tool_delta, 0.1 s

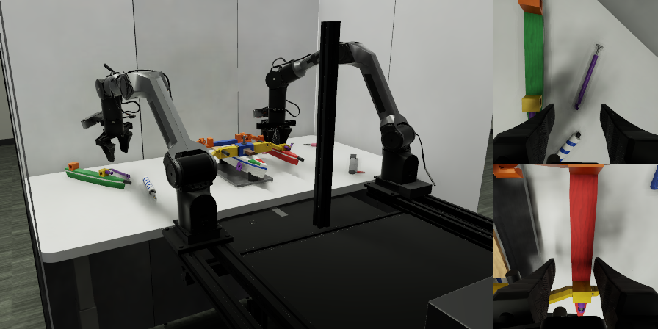R 96 369 1421, -2 100 -4, 87 3 49, 47. L -413 367 1320, -5 97 23, 44 -19 88, 55. Camera 453, 0 29 96, 100 1 0

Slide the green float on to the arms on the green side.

R499503500499500501501 L538452503517511509501
